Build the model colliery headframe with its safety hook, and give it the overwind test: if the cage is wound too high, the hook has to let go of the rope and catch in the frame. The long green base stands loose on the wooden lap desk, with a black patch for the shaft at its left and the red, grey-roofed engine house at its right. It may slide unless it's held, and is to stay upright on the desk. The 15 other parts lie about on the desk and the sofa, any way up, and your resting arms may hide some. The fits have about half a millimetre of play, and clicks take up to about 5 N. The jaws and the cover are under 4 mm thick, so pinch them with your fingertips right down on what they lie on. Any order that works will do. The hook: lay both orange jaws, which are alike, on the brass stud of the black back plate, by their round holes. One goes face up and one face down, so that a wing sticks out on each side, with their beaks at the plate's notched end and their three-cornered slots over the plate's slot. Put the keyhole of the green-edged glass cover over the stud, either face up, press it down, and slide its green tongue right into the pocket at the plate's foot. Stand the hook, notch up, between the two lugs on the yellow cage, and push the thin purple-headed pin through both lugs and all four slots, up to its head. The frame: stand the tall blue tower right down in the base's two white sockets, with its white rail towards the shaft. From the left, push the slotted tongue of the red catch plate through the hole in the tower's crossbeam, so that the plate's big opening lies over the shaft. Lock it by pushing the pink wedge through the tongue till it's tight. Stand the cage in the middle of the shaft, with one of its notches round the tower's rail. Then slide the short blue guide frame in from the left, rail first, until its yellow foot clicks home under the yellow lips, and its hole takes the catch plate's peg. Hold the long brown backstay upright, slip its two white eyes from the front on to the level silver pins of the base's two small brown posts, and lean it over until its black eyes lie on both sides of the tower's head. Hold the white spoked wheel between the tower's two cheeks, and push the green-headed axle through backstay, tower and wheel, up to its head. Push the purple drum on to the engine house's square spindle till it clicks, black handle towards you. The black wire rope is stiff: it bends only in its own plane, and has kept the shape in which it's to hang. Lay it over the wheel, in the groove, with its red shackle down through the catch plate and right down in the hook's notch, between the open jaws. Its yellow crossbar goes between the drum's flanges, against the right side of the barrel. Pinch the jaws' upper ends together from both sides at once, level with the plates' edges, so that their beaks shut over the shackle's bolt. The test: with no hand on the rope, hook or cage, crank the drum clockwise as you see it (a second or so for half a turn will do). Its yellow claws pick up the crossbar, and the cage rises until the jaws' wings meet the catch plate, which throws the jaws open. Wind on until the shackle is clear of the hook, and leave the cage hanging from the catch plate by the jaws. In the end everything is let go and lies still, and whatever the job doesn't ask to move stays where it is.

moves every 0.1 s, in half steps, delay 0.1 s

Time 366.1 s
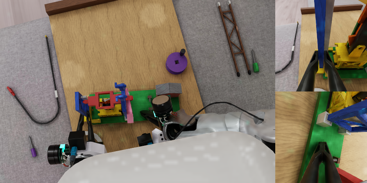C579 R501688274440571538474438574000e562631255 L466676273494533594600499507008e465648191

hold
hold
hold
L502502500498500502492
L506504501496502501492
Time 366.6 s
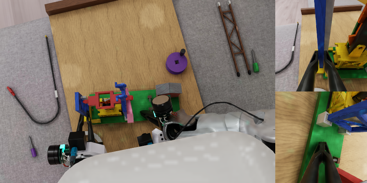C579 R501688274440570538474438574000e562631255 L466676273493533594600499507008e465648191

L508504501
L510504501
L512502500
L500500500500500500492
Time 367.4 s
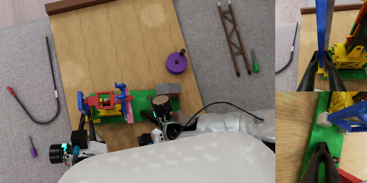C579 R501688274440570538474438574000e562631255 L467676273493534594600500507008e465648192

L502502498498502498492
L504504499499504496492
L508504499
L510502500
L514502500
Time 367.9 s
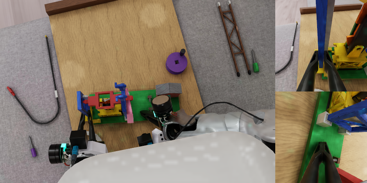C579 R501688274440570538474438574000e562631255 L467676273494534594600499507008e465648192

L514504500
L514504498
L514504498
L514502500
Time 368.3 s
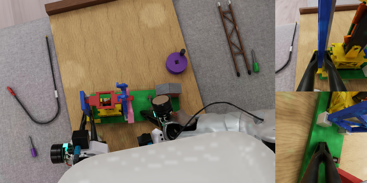C579 R501688274440570538474438574000e562631255 L468676273494534594600499507008e465648192

L514502500e491500503
L514502500e490500502
L514502500
L514502500
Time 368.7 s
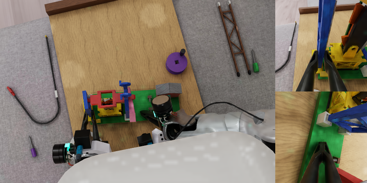C579 R501688274440570538474438574000e562631255 L468676273493534594600500508009e464648192

L516502500
L518504499
L500500500500500500492
hold
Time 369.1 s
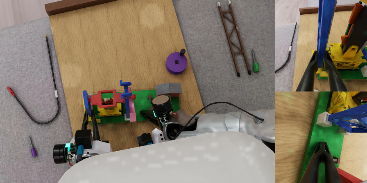C579 R501688274440570538474438574000e562631255 L469676273492534594600500508009e465648192

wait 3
L500500500500502498492
L498500500501506496492
L496500497501510492492
L494500497500510490492
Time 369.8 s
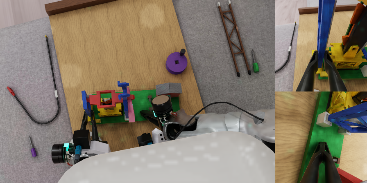C579 R501688274440570538474438574000e562631255 L468676273495533594600498506009e464648192

L494500497500510490492
L494500497499510492492
L500500500501506496492
L506498501
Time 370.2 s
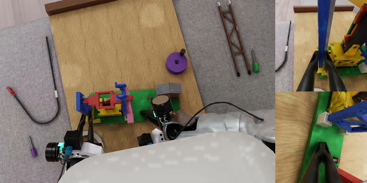C579 R501688274440570538474438574000e562631255 L467676273504534594600491499008e461647191

L508498501
L510498501
L510500501
L512500502
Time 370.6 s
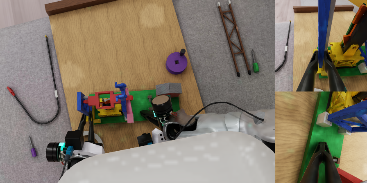C579 R501688274440570538474438574000e562631255 L468676273503534594600492499008e461647192

L512498500
L512498500
L510500501
L506500501
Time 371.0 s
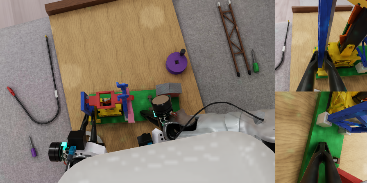C579 R501688274440570538474438574000e562631255 L469676273504534594600492499008e462648192

L508500501
L510500501
L510500501
L510500500
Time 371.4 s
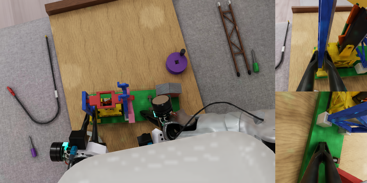C579 R501688274440570538474438574000e562631255 L470676273503533594600492499008e462648192

L512500500
L512500500
L508500501
L508500501
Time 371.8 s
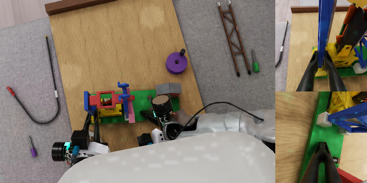C579 R501688274440570538474438574000e562631255 L471676273503533594600492499008e463648192

L508500501
L508500499
L506500499
L506500501
L506500501
L506500499
L506500499
R509492497 L506500499500502498514
R513482492 L506500499500502498509
R509484497 L504498501500502498506
R510482500501502504500
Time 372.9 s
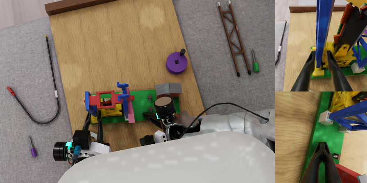C579 R502686272441571537473439575000e564630255 L472676273505534594600491498018e463648192

R514478500499504508500
R518476501499504508500
R516474500499504508500
R518476503496508512500 L499498494
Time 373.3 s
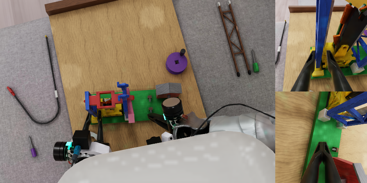C579 R506683271439570537477439576000e569628255 L472676273505534594600491498017e463648192

R519478505494512515500 L500496488
R522480503491512517500 L498496484
R520482503494510515500 L498496486
R522482503494510515500 L496496483500502502504
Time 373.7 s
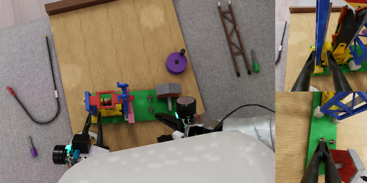C579 R510679271435565538488442580000e574626253 L472675271505533594600490498017e463647189

R522482503491510517500 L495496481499504504500
R523482506491512517500 L493498479499506506500
R519482505494510513500 L495498481499506506500
R520482503494510513500 L494500489499512508500
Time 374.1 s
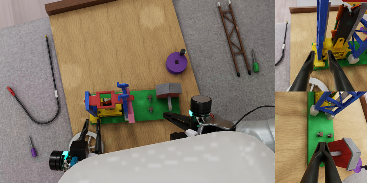C579 R515676271430561539500446584000e580624250 L471674267507533594600493495021e460646186

R522480503493512517500 L491504495499516510500
R524480504493512517500 L488504496498516512500
R519484505494510515500 L490504497499514510500
R519484505494510515500 L490504497500516510500
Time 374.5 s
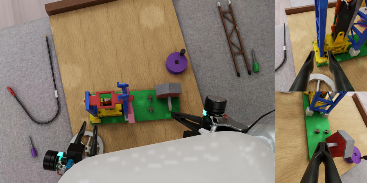C579 R519673271427555541512452587000e584622248 L470675265515535592599500484021e456645186

R524480504494510515500 L488504496500518512500
R524480504494512515500 L488504496498516512500
R521482505494510515500 L490504499499514510500
R522482503494510515500 L488504498500516512500
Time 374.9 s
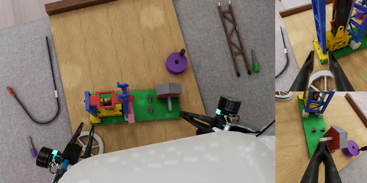C579 R524669271424549543523459588000e587619245 L468675265524537590596507472021e451643186

R522482503494512515500 L488504496500518512500
R524482504494512515500 L488506496498518512500
R522482503494510513500 L490506497499514510500
R522482503494510515500 L490504497500514510500
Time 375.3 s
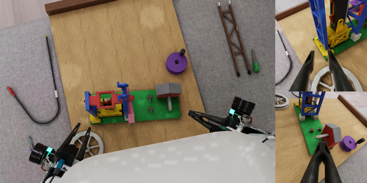C579 R528666271423544546534467588000e590617242 L466676264531539586591514461021e447642188

R522482503493510517500 L492504497500518512500
R524482504494510515500 L490506497498518512500e472486514
R522484503494510513500 L490504497499514510500
R520482503494510515500 L488504496500516510500
